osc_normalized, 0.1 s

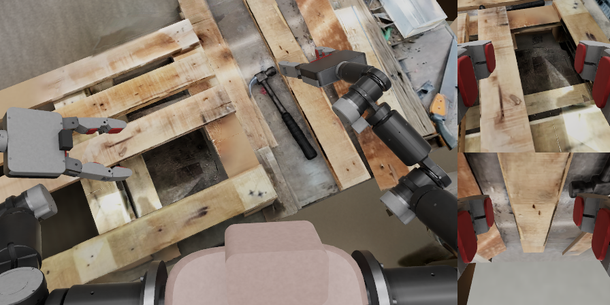R 689 -199 80, 59 22 -78, -33 94 2, 106. L 368 301 243, 10 -76 -64, -99 -12 -2, 106. Camera 34 49 1213, 31 -1 -95, -5 -100 -1

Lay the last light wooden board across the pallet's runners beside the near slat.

[-0.007, 0.001, -0.011, 0.000, 0.000, 0.000, -1.00, 0.000, 0.000, 0.000, 0.000, 0.000, 0.000, -1.00]
